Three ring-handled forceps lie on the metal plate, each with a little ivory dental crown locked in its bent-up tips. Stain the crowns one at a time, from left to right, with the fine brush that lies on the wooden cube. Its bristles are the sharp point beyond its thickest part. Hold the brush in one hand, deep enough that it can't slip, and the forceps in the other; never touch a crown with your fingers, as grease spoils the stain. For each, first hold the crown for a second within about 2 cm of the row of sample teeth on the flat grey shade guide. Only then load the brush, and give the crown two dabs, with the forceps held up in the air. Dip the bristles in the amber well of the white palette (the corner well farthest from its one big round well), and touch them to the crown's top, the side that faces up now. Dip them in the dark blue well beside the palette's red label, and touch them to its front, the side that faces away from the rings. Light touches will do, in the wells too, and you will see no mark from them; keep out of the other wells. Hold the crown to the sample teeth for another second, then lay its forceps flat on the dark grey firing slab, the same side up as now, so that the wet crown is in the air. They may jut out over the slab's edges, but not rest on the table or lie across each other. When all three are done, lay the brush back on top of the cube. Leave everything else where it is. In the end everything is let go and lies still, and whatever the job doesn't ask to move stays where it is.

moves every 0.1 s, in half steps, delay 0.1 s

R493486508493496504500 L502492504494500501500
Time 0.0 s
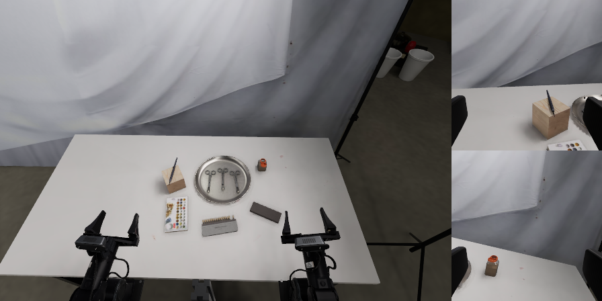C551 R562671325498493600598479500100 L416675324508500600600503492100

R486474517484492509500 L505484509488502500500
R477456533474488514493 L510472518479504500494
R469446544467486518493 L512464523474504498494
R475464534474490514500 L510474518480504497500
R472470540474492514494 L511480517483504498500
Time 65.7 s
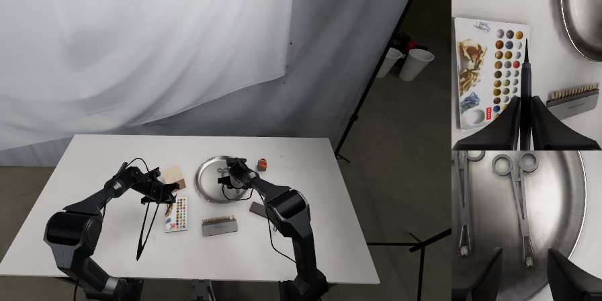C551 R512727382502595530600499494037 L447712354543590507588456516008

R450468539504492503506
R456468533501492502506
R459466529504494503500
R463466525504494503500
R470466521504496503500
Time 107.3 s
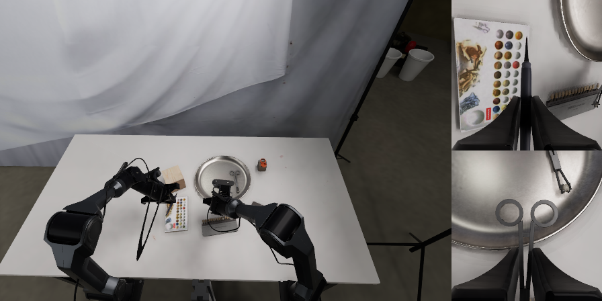C551 R504727359508589545599499485011 L448712354543590507588456516009

R581496490493488504490
R584498491493488504490
R584498491493490504490
R584496491493490504490
R583496489493488504490
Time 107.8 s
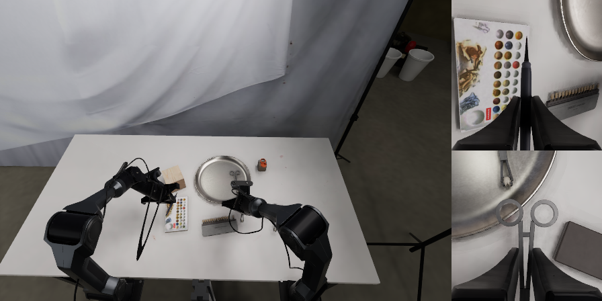C551 R523728356504592540600498492011 L448712354543590507588456516009

R583496489493488504490
R577496490495488503490
R554496495497492504490
R542502498497494504490
R536508499499494503490
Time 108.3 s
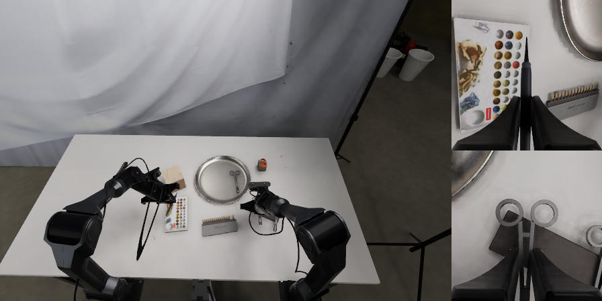C551 R537729354501594535600499499011 L448712354543590507588456516009

R533510498499496503490
R529510498500496504490
R523506501
R515502503
R506504503
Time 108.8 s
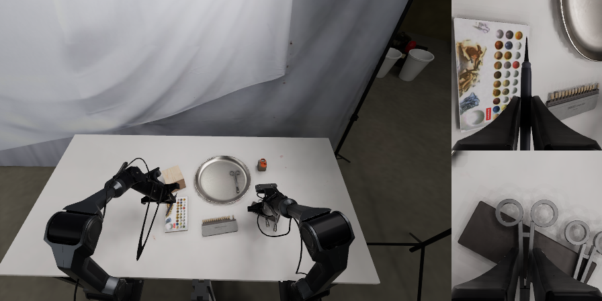C551 R543731353500594533600500502011 L448712354543590507588456516009

R502508504
R500512504
R502516504
R502516504
R504510503
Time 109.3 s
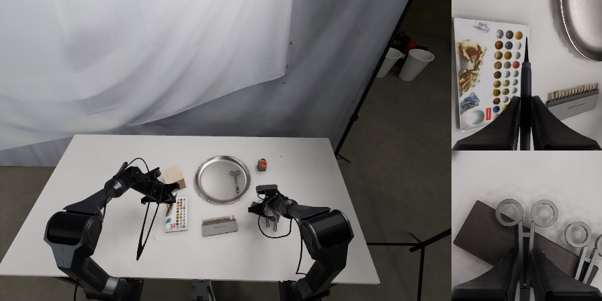C551 R543733353499594534600500503011 L448712354543590507588456516009

R504506503
R504504503
R503502501
R503502501
hold
hold
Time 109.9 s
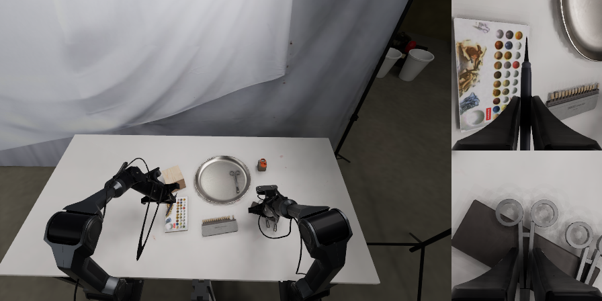C551 R543734353499594534600500503011 L448712354543590507588456516009

hold
hold
hold
R500502500499500498514
R500502500499500498510
R500502500499500498506
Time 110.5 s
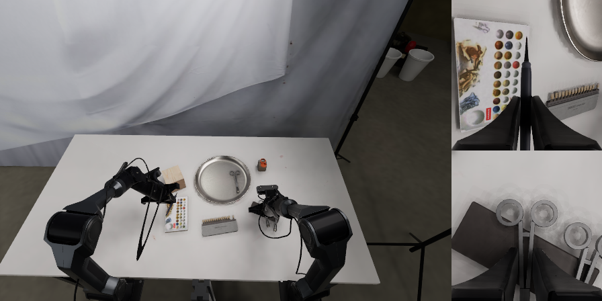C551 R544734353499594535600501502021 L448712354543590507588456516009

hold
hold
hold
R499488498
R502478499
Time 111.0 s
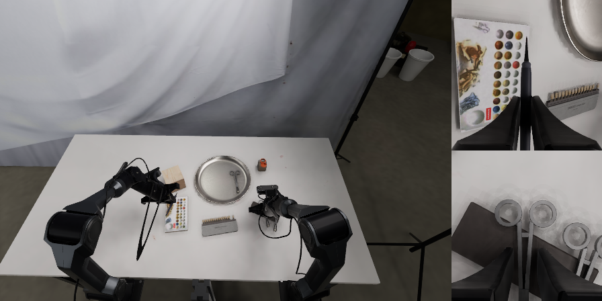C551 R544734353499594535600500502021 L448712354543590507588456516009

R501468497
R500460500
R483446519501496502500
R466438534
R450450550501494502508
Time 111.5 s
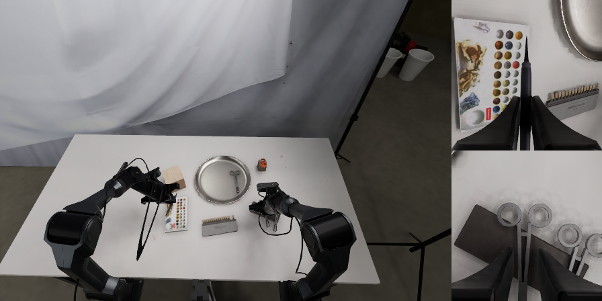C551 R542728356499594533600500503021 L448712354543590507588456516009

R443466559501496502508
R451486552
R452494549496496500506
R449494553496496500505
R453492548
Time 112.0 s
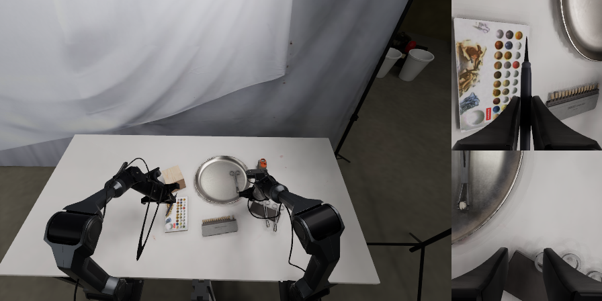C551 R532724368498594533600500506032 L448712354543590507588456516009

R451492552498496501506
R448492556498494501506
R455492547
R459492541497496499505
R462492535497496499505
